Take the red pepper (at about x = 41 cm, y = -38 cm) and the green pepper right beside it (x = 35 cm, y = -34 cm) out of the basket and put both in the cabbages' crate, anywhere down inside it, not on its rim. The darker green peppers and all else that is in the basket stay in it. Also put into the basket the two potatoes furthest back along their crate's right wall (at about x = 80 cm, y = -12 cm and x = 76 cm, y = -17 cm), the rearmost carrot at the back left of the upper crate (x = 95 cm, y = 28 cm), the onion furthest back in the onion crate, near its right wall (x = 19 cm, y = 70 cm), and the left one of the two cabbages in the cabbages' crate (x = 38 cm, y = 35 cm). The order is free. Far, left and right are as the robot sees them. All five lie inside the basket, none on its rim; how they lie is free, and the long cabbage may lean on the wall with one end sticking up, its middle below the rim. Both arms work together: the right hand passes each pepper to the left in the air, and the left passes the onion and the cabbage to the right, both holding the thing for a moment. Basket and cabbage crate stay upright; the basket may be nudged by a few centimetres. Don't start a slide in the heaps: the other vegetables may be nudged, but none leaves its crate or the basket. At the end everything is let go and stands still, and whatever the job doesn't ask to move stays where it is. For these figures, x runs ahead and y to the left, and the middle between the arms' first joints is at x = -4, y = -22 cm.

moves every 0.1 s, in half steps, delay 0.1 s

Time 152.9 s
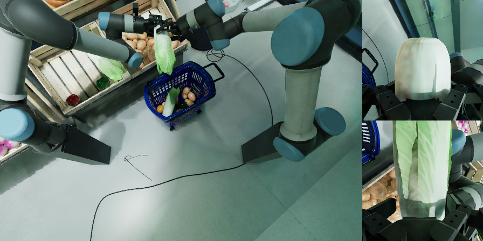C571 R477678421419558503443421480085 L486676434596524511526405481050

L504492498
L504494498
L502494498
L502494498
L502494498
L502494498
R500498498502500500460 L502494498
R500498498502500500460 L502494498
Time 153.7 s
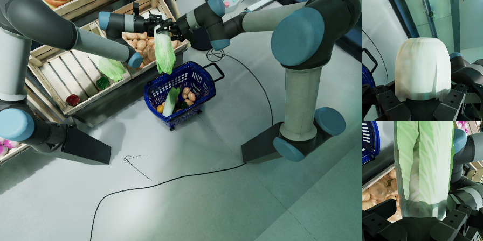C571 R477678421419558503442421480085 L486676434596524511526405481050

R500498498500500500460 L502494498
R498496496500500502460 L502494498
R498496496500500502460 L502494498
R498496496502500502460 L502494498
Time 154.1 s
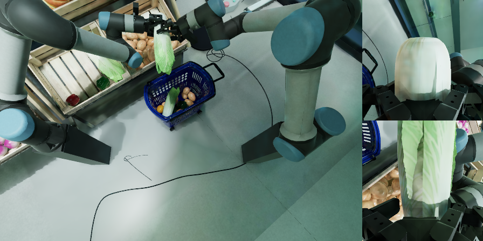C571 R478678421419558504442421480073 L486676434596524511526405481050

R496496496 L502494498
R496496496 L502494498
R496496496 L502494498
R498496496 L502494498
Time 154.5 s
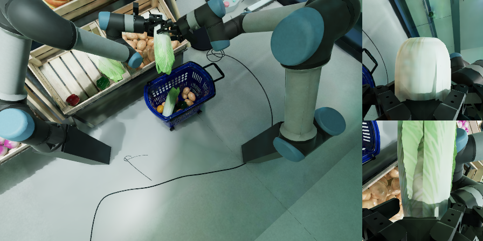C571 R478678421419558504443421480073 L486676434596524511526405481050

R498496496 L502494498
R498496496 L502494498
R498496496 L502494498
R498496496 L502494498
R498496496 L502494498
R498496496 L502494498
R498496496 L502494498
R498496496 L502494498
R498496496 L502494498500500500536
R498496496 L502494498500500500536
R498496496 L502494498500500500536
R496496496 L502494498500500500527
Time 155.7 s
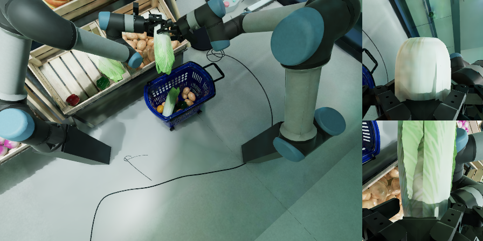C571 R478678421419558504443421480073 L486676434596524511526405482070

R496496496 L502494498500500500515
R498496496 L502496498
R498496496 L502498498
R498496496 L502498498
